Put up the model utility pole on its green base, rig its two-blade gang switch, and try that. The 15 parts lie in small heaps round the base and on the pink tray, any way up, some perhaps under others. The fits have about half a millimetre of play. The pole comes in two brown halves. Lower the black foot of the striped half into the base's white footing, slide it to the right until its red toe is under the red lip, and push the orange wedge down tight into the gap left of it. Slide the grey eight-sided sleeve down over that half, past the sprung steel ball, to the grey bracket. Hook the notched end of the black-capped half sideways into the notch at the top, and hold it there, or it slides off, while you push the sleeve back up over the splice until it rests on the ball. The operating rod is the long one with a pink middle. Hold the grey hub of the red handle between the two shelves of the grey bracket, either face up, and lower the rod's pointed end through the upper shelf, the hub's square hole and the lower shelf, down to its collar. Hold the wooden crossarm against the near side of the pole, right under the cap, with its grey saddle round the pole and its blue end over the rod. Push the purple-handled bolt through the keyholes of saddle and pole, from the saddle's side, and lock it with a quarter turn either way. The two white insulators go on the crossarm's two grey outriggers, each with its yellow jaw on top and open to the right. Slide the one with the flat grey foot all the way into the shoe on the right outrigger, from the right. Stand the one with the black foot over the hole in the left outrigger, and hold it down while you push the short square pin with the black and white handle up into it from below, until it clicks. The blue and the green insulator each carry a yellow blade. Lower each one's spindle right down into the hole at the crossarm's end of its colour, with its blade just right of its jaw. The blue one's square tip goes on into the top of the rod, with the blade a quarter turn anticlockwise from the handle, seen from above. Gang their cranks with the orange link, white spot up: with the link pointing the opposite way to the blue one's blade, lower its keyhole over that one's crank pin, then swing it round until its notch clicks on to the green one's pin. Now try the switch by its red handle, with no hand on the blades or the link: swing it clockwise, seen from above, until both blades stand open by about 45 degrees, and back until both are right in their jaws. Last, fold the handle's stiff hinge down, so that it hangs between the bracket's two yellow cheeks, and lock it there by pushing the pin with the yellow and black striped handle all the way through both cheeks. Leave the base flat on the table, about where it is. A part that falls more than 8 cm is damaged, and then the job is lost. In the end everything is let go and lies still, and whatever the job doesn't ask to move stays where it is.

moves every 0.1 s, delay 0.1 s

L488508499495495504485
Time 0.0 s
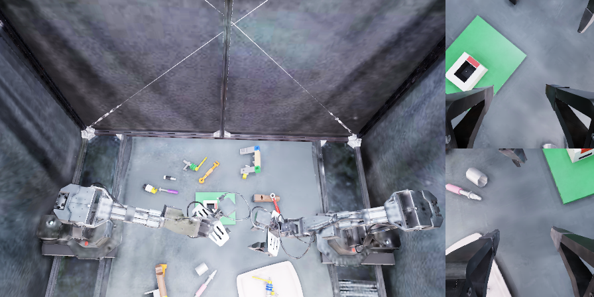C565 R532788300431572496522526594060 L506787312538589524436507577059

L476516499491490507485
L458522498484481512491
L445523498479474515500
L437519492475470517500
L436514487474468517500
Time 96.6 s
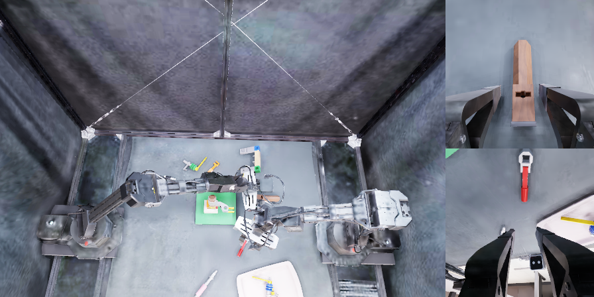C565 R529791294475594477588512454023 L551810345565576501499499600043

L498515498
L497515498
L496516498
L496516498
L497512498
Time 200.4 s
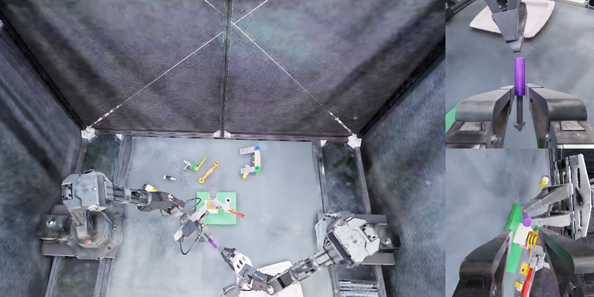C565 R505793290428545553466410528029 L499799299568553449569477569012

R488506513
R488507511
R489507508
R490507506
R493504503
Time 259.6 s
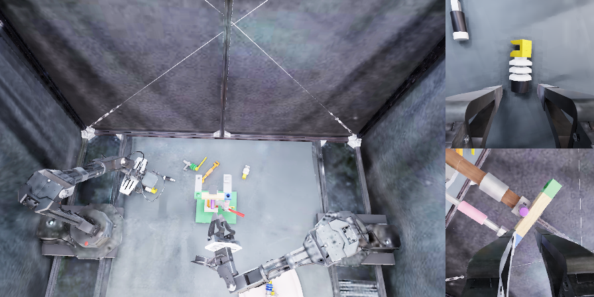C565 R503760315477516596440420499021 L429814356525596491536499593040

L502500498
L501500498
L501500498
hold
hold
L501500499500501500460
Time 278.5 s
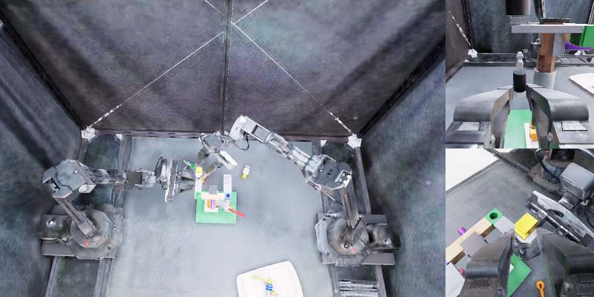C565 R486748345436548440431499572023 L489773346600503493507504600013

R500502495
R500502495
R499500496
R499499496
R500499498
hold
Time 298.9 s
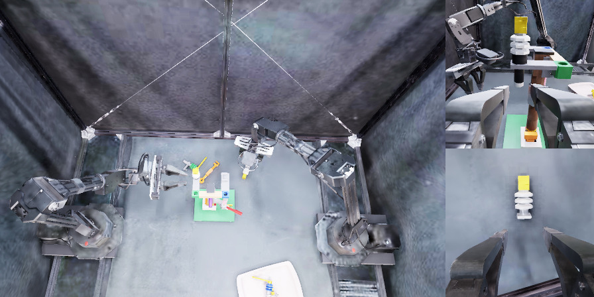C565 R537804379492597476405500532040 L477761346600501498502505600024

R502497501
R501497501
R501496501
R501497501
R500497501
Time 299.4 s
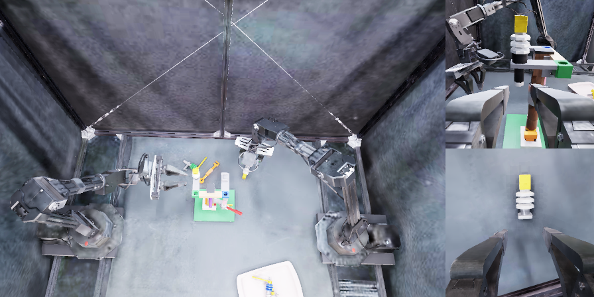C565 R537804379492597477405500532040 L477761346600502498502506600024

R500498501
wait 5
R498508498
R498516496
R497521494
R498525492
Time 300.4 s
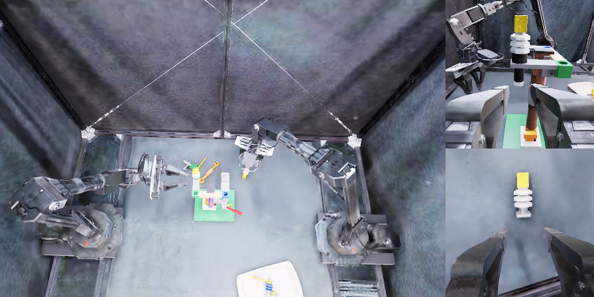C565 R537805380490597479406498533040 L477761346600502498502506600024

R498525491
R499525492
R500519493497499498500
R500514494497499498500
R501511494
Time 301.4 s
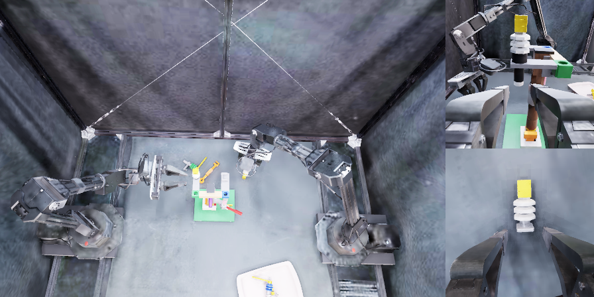C565 R536812378492597477406500533040 L477761346600502498502506600024

R500503499
hold
hold
R500499500500500501460
R500499500501500501460
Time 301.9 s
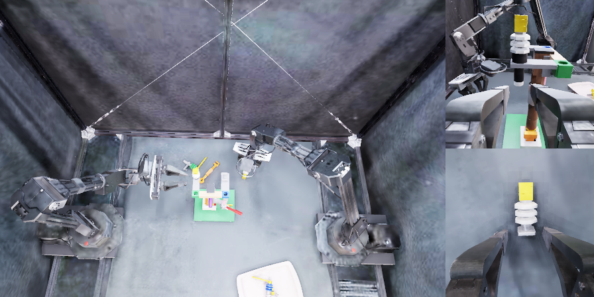C565 R536813377492597476405500533027 L477761346600502498502506600024

R500500501501501500474
R501499500500501500483
R501499500500500500483
R501499500500500500483
R501490500
R501480500
R501470500
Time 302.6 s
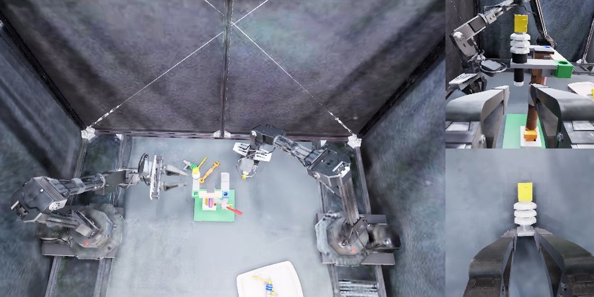C565 R537811376493597475405502532018 L477761346600502498502506600024

R499464502
R497472504
R497482505
R497490504
R497491504
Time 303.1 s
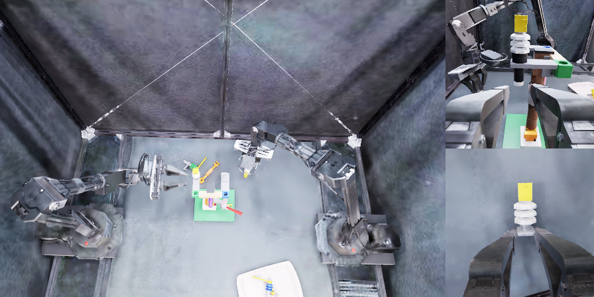C565 R537805376493597475405502532018 L477761346600502498502506600024

R498491504
R498493504
R499496503
R500498501
hold
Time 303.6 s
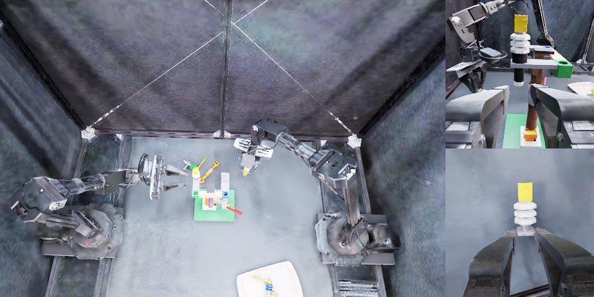C565 R536803377492597476405500532018 L477761346600502498502506600024

hold
hold
hold
R498498488498497502490 L504506487498506504519
R496495476496494505490 L508511474496513507519
R499490455493492510490 L511521454495522514511
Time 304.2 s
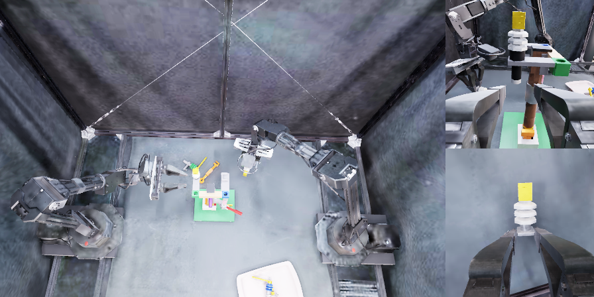C565 R536801375490596475405498530018 L478763343600505492507509599041

R502486440492490513490 L511527439495529518500
R506484429492490515490 L504534431497533524500
R508485424491490516490 L496538429500535527500
R509489422491491517490 L486541436505534530500
R508493420491491518490 L479544443509533531500
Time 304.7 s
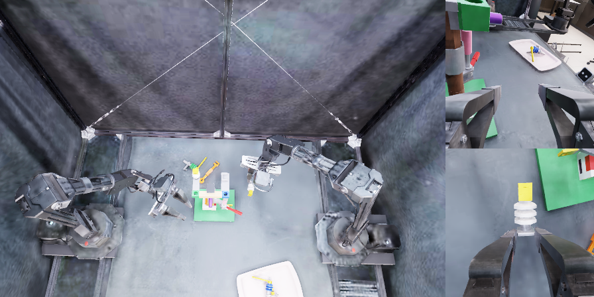C565 R538793347472588462404477516018 L478779314576538447545528585042

R504498420491491519490 L474544458515530532500
R499501419492491521490 L471544469520528531500
R488509424493491521490 L475542487527525528500
R478514430495491521490 L480538499532523525500
R473519444496493516490 L494530514538519518500
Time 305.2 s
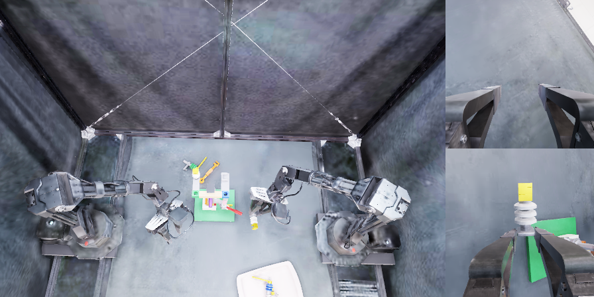C565 R534791315450571451417444502018 L464799301523580445560533573042

R473523456497496511490 L507523523543518512500
R482524468498498506490 L530510527545516501500
R491523475499499503490 L547500527546516493500
R499519484 L567487517542515482500
R503516491497501497490 L579477506538516476500
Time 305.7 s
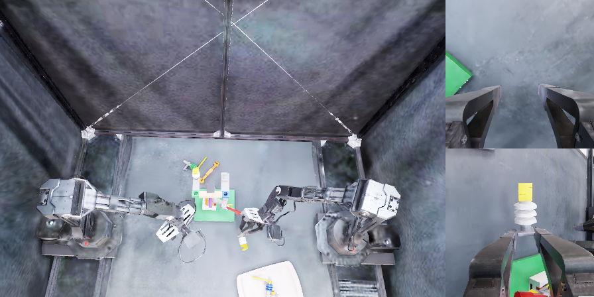C565 R524794302442563449428431496018 L474805312510599503573490568042

R504514495497501496490 L584470489530516472500
R505514496498500495490 L584466477523517470500
R505514496498500495490 L579466466516517471500
R505514496498500496490 L575467458512517472500
R504510496498500497490 L564472457508516476500
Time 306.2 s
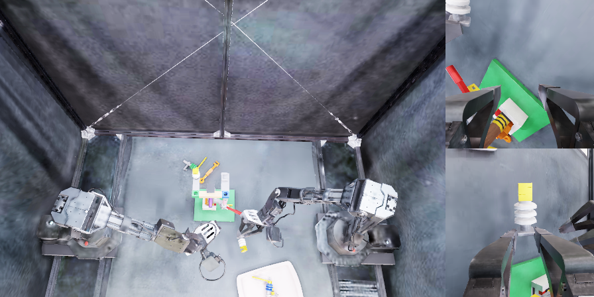C565 R525797301443564448426433498018 L509794303553580530569440540042

R503506497 L555477457505515480500
R502503498 L541487471502511486500
R501502499 L532494483501507491500
L520494492500504494500
L512490494499502495500
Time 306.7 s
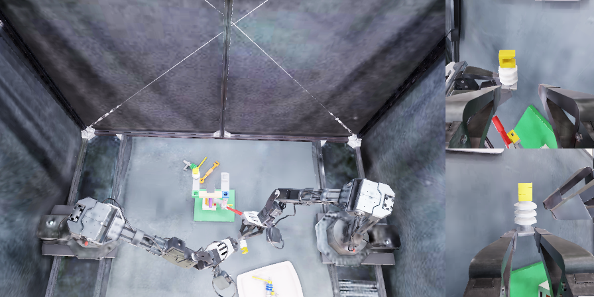C565 R526798300444564447425434498018 L522794294565571526565430529042

L508489495498501496500
L507488496498501497500
L507488496498501497500
L507488496499501496500
L505489497499501497500
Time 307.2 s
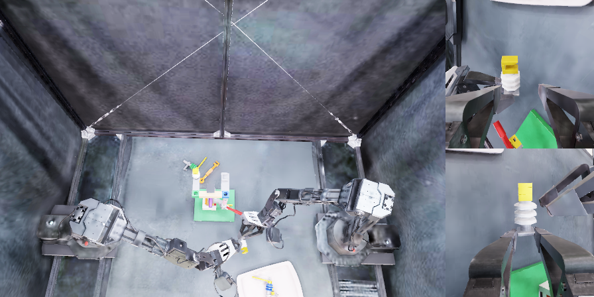C565 R525798300444564447425434499018 L523793294566570526564429529042

L503492497
L502493499
L502493500
L501495500
L500497499
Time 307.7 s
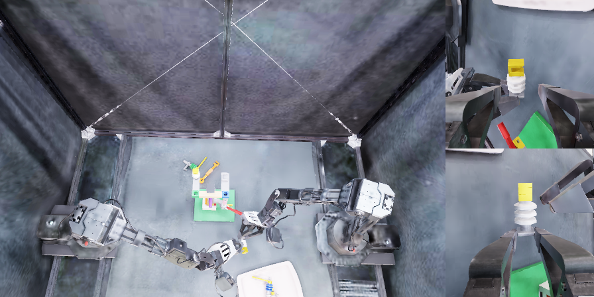C565 R525798300444564447425434499018 L524791293568569525563428529042

L500498500
hold
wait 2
L507507503
L514513505499499500500
L516519508
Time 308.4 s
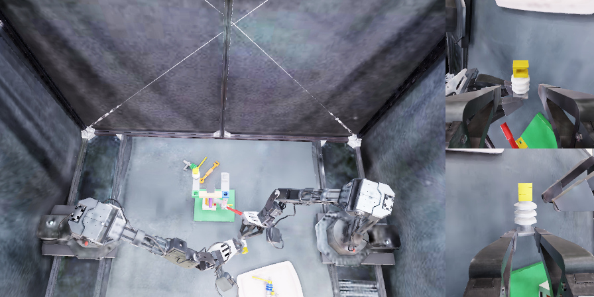C565 R525798300444564447425434499018 L526790293569568524562427530042

L515524508
L509519505
L504513503
L500510501
L500509500
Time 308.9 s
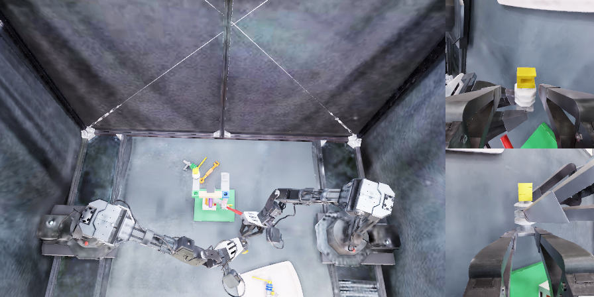C565 R525798300444564447425433498018 L530794295569568524562427530042

L499509501
L499510501
L499507501
L499504501
hold
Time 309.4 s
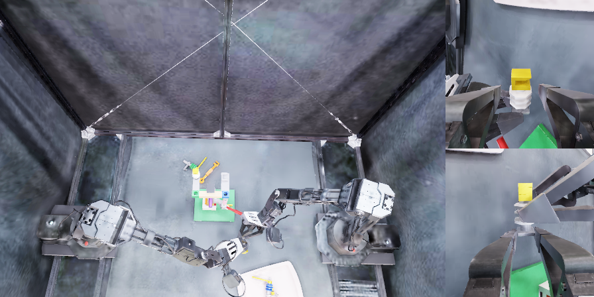C565 R525798300444564447425433498018 L530796295568569525562428530042

hold
L500501500500500500460
L500501500500500500460
L500501500501500500473
L500500500501500500478
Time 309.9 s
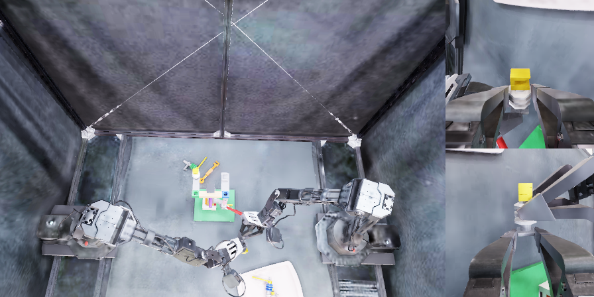C565 R526798300444564447425434498018 L530796295568569525562428531023

L500500500500500500478
L499501499500500500478
L499500500
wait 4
R500500501500500500514
R500500501500500500514
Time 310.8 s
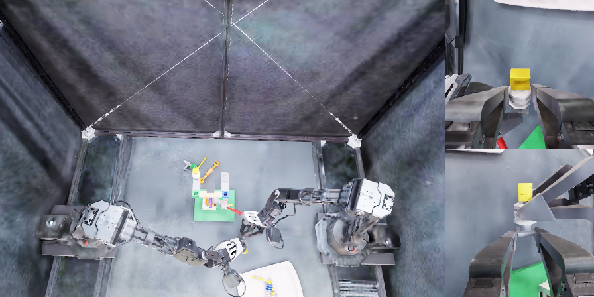C565 R525798300444564447425433498024 L530796295568569525562428530023

R500500500500500500511
hold
hold
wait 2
R505496504
R509491508
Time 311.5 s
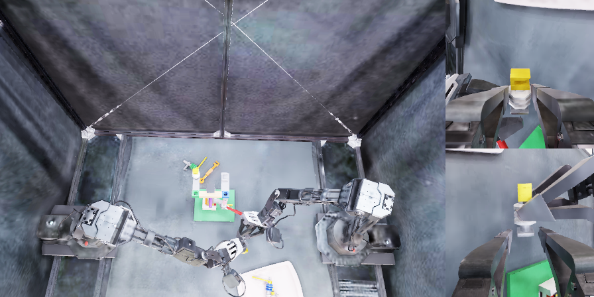C565 R526798300445564447425434498030 L530796295568569525562428530023

R515483515
R519478521
R520473529498505500500 L498493505498493498490
R519470534495508500500 L495487509497486496490
R511467549489517502500 L484474513495477492490
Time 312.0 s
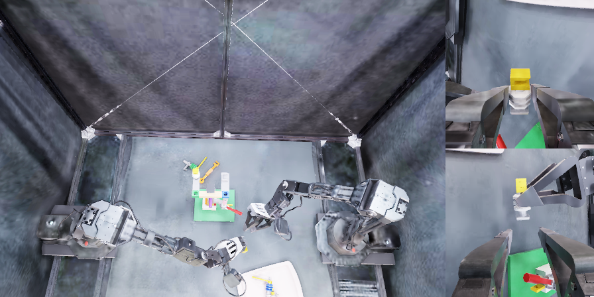C565 R533787311441561447425434506030 L528795299566568532556428541023

R504465561483525504500 L475461511493471488490
R489466568478531508500 L478452513492468483490
R479468569475533511500 L484452519493466481490
R470472561471531514500 L493453527494466478490
R466474557469529516500 L502450530495466476490
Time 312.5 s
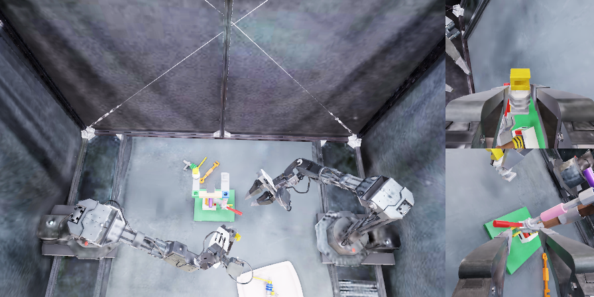C565 R528775334417538460445436554030 L519781308559559555513426566023

R464475548467525518500 L509448531495467474490
R464475541466521519500 L511450535495466473490
R470476531470516518500 L512456539496467473490
R475477522474511517500 L511461541497467473490
R483481517481508514500 L509464542498467473490
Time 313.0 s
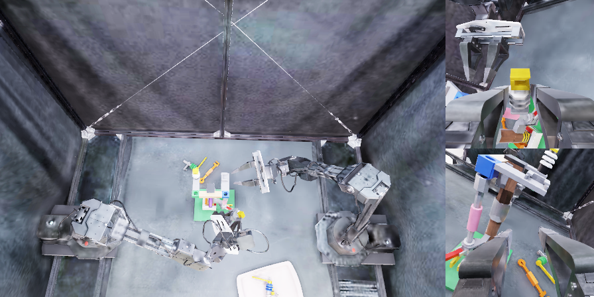C565 R515766350402500480481462591030 L521762322545543578449441562024

R490485517487507511500 L507466543499467472490
R495490512493504506500 L503468543500468472490
R498494506497502503500 L499470543501469471490
R498497503 L495473539502470472490
R498497501 L491477537503471473490
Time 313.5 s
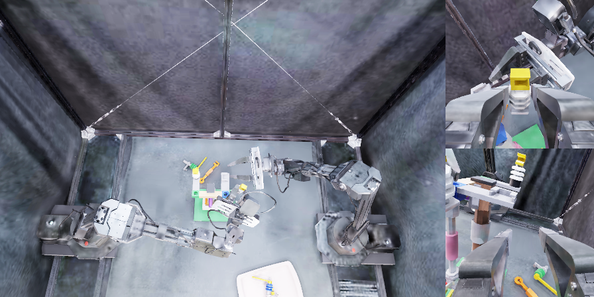C565 R513762354401489486490472595030 L521750339518531593406476526024

R498498501 L488482528503476478490
R499498500 L486485522504481481490
R499498500 L486494511503489489490
L486501505502495496490
L491503501
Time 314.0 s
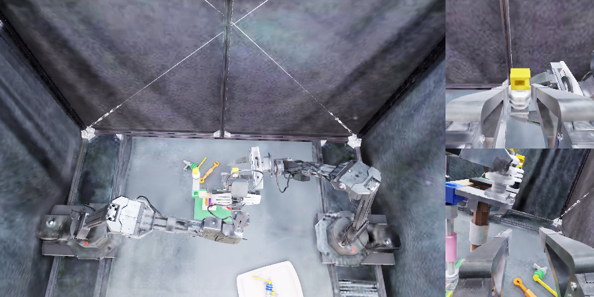C565 R512762354402489486490472595030 L515748348500527596400500500024

L494495500
L497492500
L499492499
L499492500
L499492500
L499493500
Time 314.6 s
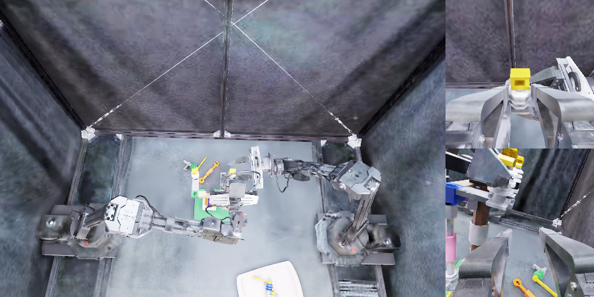C565 R512762355402489486490471595030 L514748348499526596400500499024

L499495500
L499497500
hold
hold
hold
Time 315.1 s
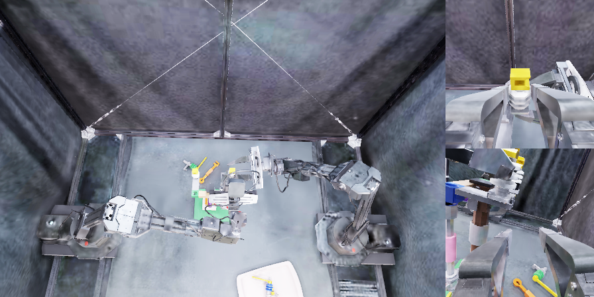C565 R512762355402489486490471595030 L513747348500526597400500500024

hold
L499499498500502499490
L497499497499504497490
L498499497499504498490
L499500498
L501502498
L501502499
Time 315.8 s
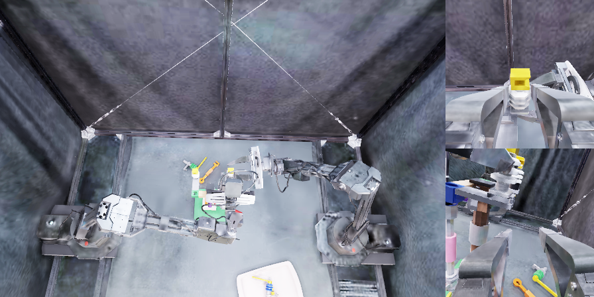C565 R512762355402489486490471595030 L512747348503526596400501503024

L501502499
L501502498
L501501499
L501501499
hold
hold
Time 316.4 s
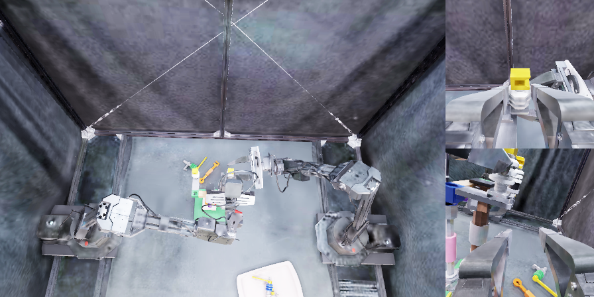C565 R512762355402489486490471595030 L512747347503526596400502503024

hold
L502503499
L502506499
L503509499500500499490
L503509499
L502509500
L502508500
L502508500
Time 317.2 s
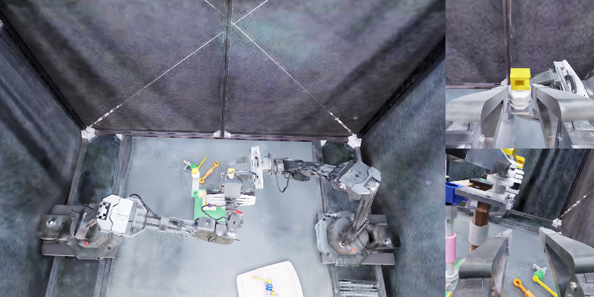C565 R512762355402489486490471595030 L513747347504527596400504503024

L502507500
L501505500
L501502500
hold
hold
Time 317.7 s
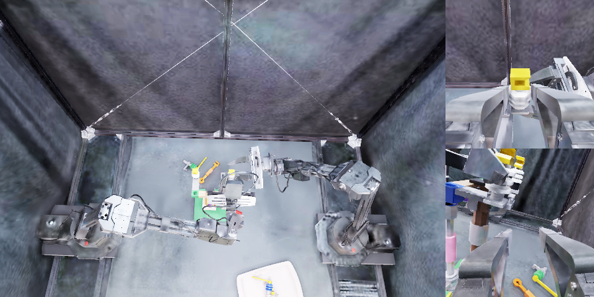C565 R512762355402489486490471595030 L513749347504526596400503503024

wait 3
L498500500
L496500500
L494500500
L492499500
L493499500
L495498499
L497499499
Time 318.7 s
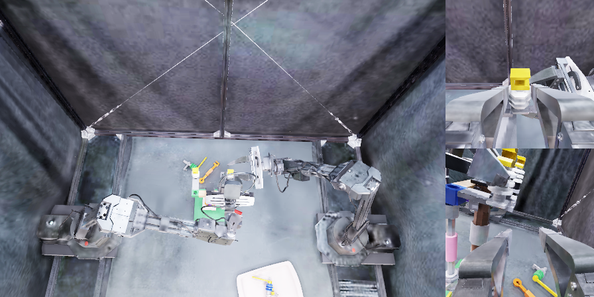C565 R512762355402489486490471595030 L512749347504525597400502504024

L497499499
L497499499
L497499499
L497499499
L498499499
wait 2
